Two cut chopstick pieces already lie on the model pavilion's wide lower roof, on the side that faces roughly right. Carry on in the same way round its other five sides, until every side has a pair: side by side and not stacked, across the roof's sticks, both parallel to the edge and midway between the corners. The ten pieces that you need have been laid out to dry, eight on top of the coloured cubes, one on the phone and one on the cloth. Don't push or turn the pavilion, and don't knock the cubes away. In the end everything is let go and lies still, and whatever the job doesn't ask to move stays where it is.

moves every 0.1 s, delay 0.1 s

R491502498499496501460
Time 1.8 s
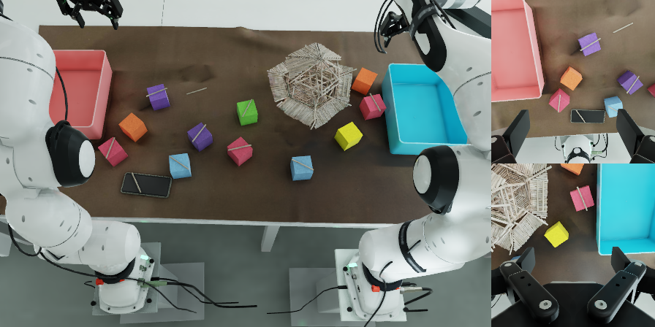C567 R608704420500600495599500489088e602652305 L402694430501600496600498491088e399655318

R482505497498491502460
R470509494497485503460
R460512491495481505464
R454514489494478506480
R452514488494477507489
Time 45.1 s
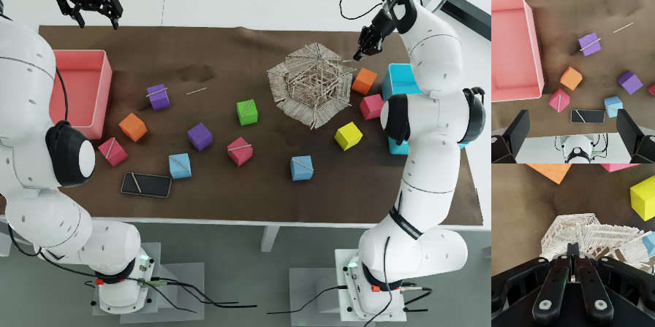C567 R593755453455586475504474404003e607686354 L402694430501600496600498491088e399655318

R473496511493519505497
R473496509493518506497
R473496508493517506497
R473496507493517506497
R473495506493516506497
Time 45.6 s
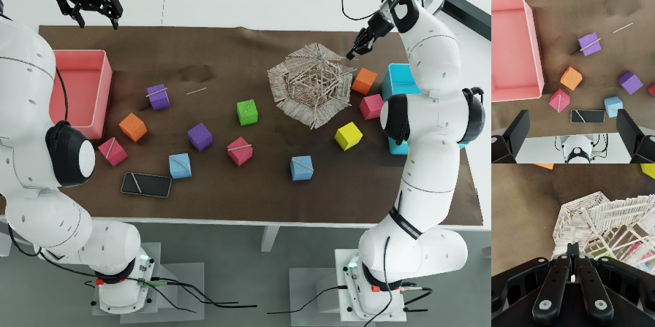C567 R589757456447582478483465408003e607686355 L402694430501600496600498491088e399655318

R473494506493515506497
R473493505493514505497
R473492504493513505497
R474492504494512505497
R474492504494511506497
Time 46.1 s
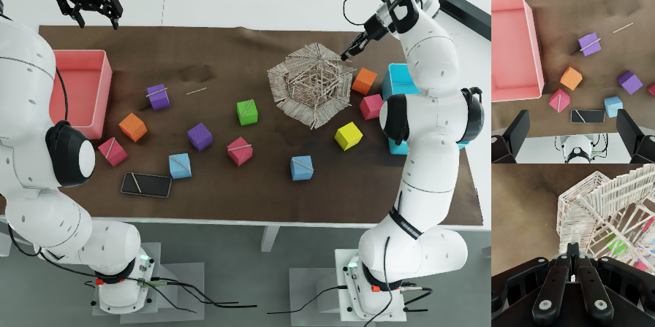C567 R584760457441579481467455417003e606686355 L402694430501600496600498491088e399655318

R475493503495510506497
R476493503495510506497
R478494503496508505497
R480494502497506505497
R481494501498504505497
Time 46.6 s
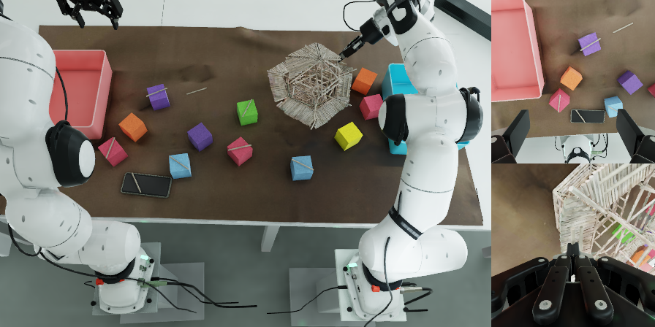C567 R580763458436575483457448426003e606686355 L402694430501600496600498491088e399655318

R482491502500503505497
R483491502501502504497
R483491502501501504497
R483492501501500504497
R483492501501500504497
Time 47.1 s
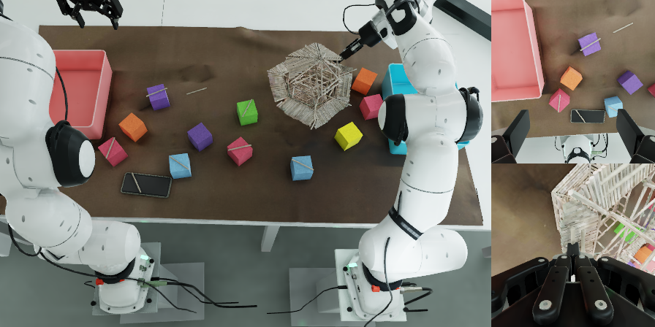C567 R580765458435575484456446428003e605686355 L402694430501600496600498491088e399655318

R483492501501500504497
R483492501501500504497
R483492501501500504497
R483492501501500504497
R483492501501500504497
R486492501501499503497
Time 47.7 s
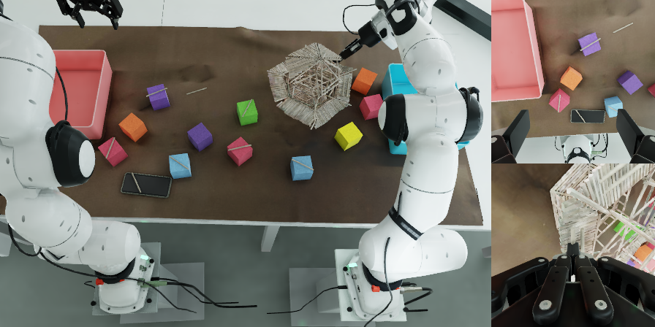C567 R579765458434574485456446429003e605686354 L402694430501600496600498491088e399655318

R491492501
R497493501
R502494502
R504495502
R504497501
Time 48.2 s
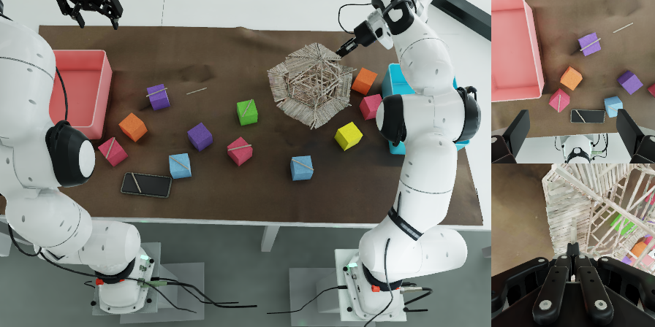C567 R575763458433573485457446428003e604686354 L402694430501600496600498491088e399655318

R502499500
hold
hold
hold
R500502500 L502509501501503498460
R500504500 L504517502502506497460
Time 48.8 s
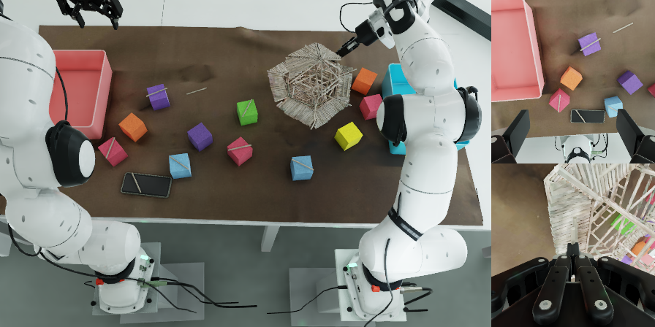C567 R576763459433573485457446428003e604685354 L402694430501600496600498491087e399655318

R500504500499500500514 L506531504504511495460
R500505500499500500507 L509541503505515492467
R506500503499500500507 L510547500506517491484
R511494506 L510548497507517491492
R519484506500500498500 L509548495508517491500
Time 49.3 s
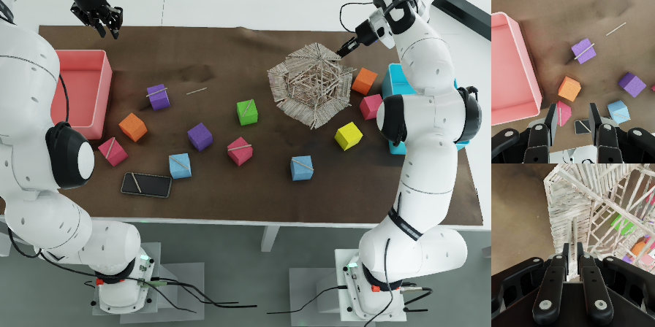C567 R576763458433573485457446428010e605685354 L405707434507600500596493473037e399655316

R525475506501500496500 L510547494508517491500
R527469501501499492540 L510546494508517491500
R527465493501499489540 L510545495509517491500
R524463485500499486540 L510545496509517491500
R522462479500500484540 L510545496510517492500
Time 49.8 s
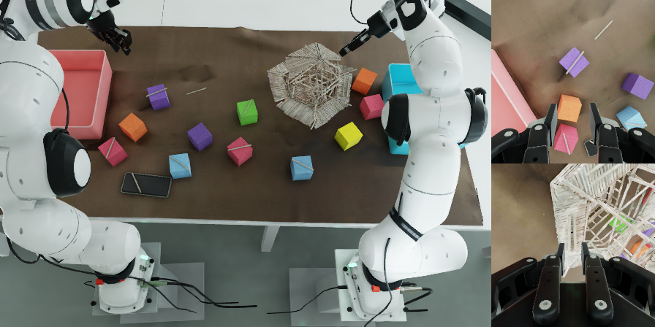C567 R584753459436575487456449426029e606683352 L408724435517598504588487454037e399654313

R520462475500500483540 L510545497510517492500
R518465471500501483540 L510544497511517492500
R518467468500501483527 L510543497511516493500
R518468467500501483515 L510543498511516493500
R519468467501502484500 L511543499512516494500
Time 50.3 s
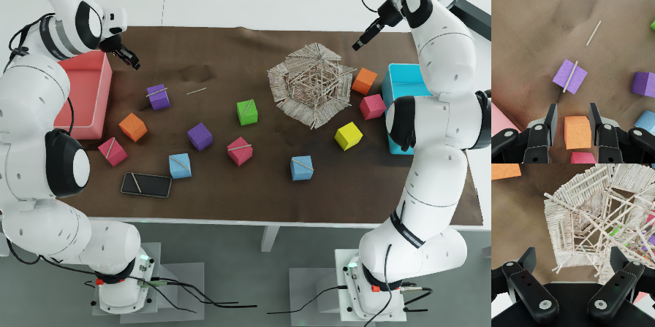C567 R591738452450586488449459424087e604674344 L411741436527596510574486434037e398654312

R519468468501502484500 L512544501512516494500
R519469470501502484500 L511546503512516494500
R519470472502502485500 L510548505512515495500
R517475475501502486500 L509547506512514495500
R515480478501502488500 L507542506511512496500
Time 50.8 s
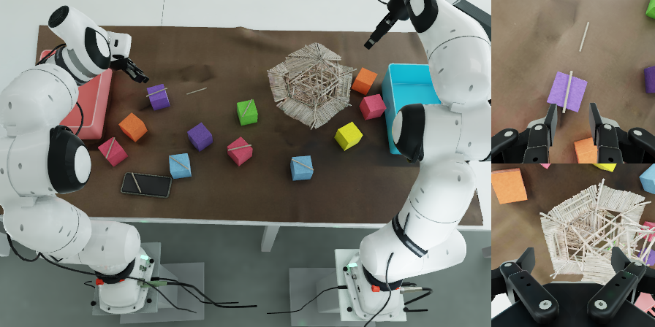C567 R596725443464593490444470423088e602665333 L415757437538591516557491419037e399655315

R512488483500502490500 L505531505508509498500
R510491486500502492500 L504525505507507498500
R510494488500502492500 L504519505506506498500
R510494489500502493500 L503517504506505498500
R509494490500502493500 L502517503505504499500
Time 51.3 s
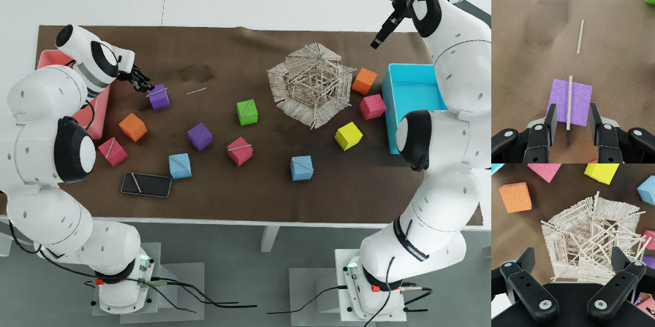C567 R599719438472595491442475422088e602661328 L418769438544588518546496411037e399656321

R508494490500502493500 L501515503505503499500
R508495490499502493500 L502514503504502499500
R507496491499503494500 L501512502504501500500
R506497492499503495500 L501511502
R506499494500503495500 L501511502
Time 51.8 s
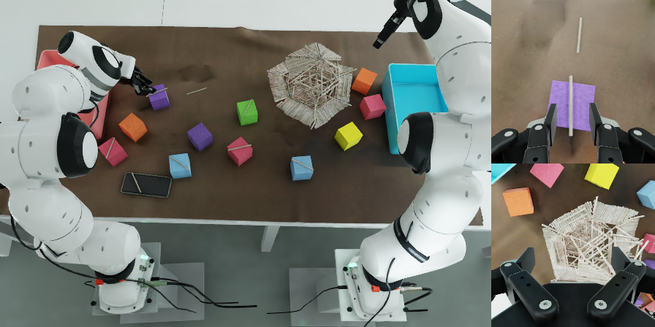C567 R600717437474596491442477422088e602660326 L418773438545587519543498410037e399657323

R506500494499502495500 L501510501
R506500494499502495500 L501508501
R506500495500502496500 L501506501
R504499495500502497500 L501505501
R502499497 L501504501
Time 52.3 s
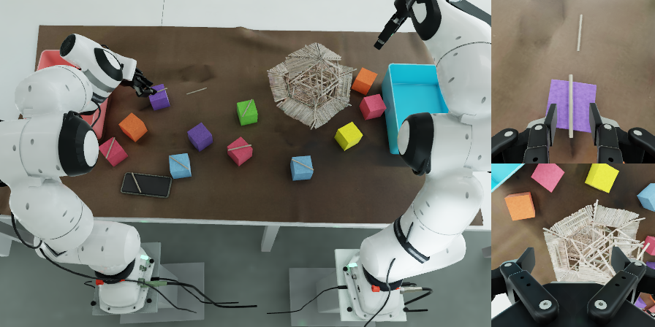C567 R601717436476597491440478423088e602660326 L418775439545587520543499409037e400657324

L501503501
L500502500
R501501503
R501502504
R500501503
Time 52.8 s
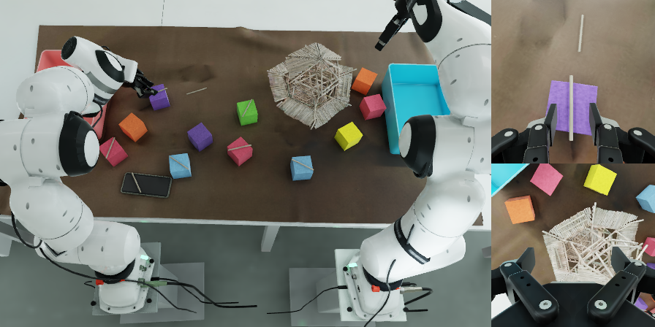C567 R601717435477597491439478424088e602659324 L419776439545587521543500410037e400657324

R500501502
hold
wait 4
L499505500
L497508499
L497510499
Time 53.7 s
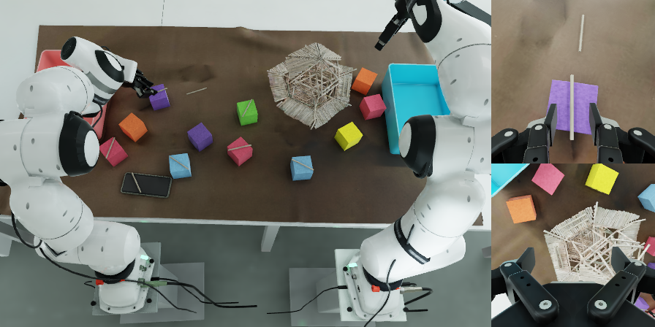C567 R601717435477597491439479424088e602659324 L418776439545587522543500410037e400658325

L497512499
L497512500
L498511501
L498511501
L499511501
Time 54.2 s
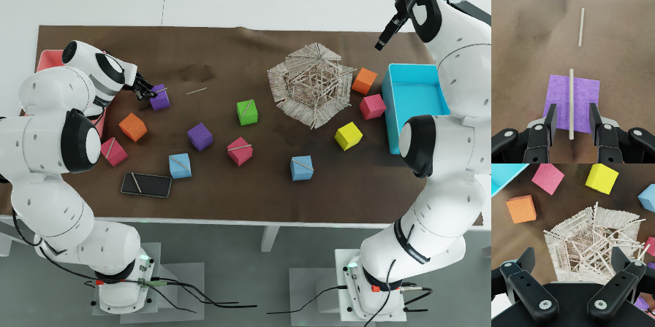C567 R601717435477597491439479424088e602659324 L418780438545587521543500410037e400658326

L499508501
L499505501
L500502501
hold
hold
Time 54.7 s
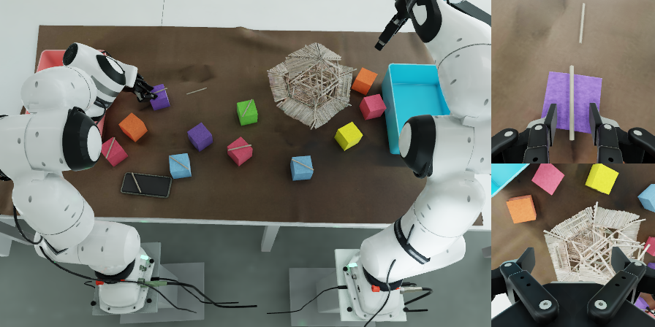C567 R601717435477597491439479424088e602659324 L417782438545587522543500410037e400659328

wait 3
L500504500
L500506500
L500506500500501499464
L500505500500501500464
L499505499499501500466
L498506498499500500483
